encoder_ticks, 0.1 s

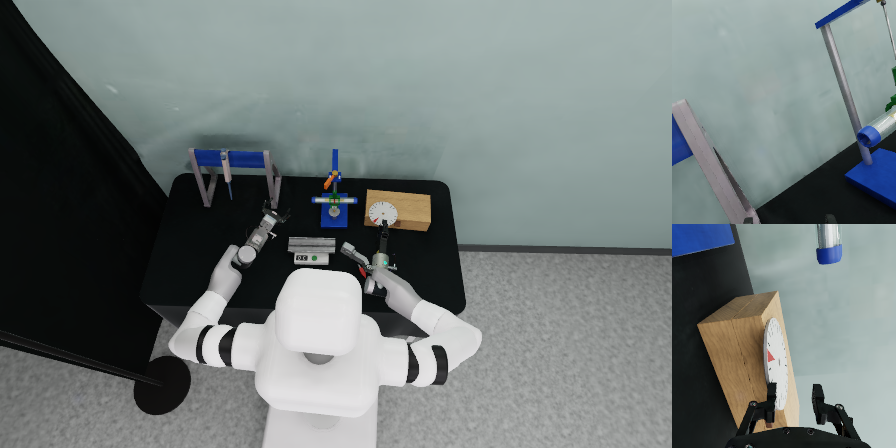R joints 29 36 -70 -89 -7 45 -40, 546 -172 104, 99 -4 -9, 8 -20 98, 34. L joints -12 35 25 -82 -14 -7 1, 585 226 126, 95 -31 -9, -32 -88 -36, 69. Camera -157 -39 1333, 49 3 -87, 8 -100 1
2374,2462,1251,1032,1968,2565,1594,34,1916,2441,2338,1118,1887,1972,2058,69

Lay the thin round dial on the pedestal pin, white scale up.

2377,2439,1192,1117,1893,2582,1549,33,1916,2441,2338,1118,1887,1972,2058,69
